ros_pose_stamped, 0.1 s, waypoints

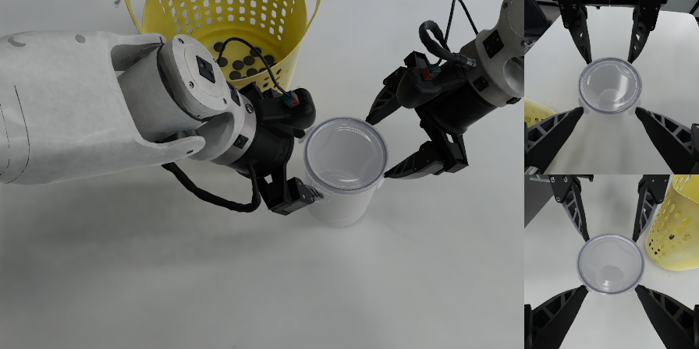R 448 -145 125, -11 57 -82, 98 19 0, 70. L 429 -46 127, 11 -57 -81, -98 -20 0, 82. Camera 98 11 809, 42 -1 -91, -2 -100 0
right_pose: {position: {x: 0.4484, y: -0.1450, z: 0.1251}, orientation: {x: -0.604, y: -0.737, z: -0.194, w: 0.232}}
right_gripper: {position: 0.0702}
left_pose: {position: {x: 0.4295, y: -0.0465, z: 0.1274}, orientation: {x: 0.737, y: -0.604, z: 0.235, w: 0.194}}
left_gripper: {position: 0.0818}

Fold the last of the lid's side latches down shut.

right_pose: {position: {x: 0.4483, y: -0.1448, z: 0.1243}, orientation: {x: -0.606, y: -0.737, z: -0.189, w: 0.232}}
right_gripper: {position: 0.0652}
left_pose: {position: {x: 0.4295, y: -0.0502, z: 0.1228}, orientation: {x: 0.738, y: -0.604, z: 0.232, w: 0.193}}
left_gripper: {position: 0.0640}
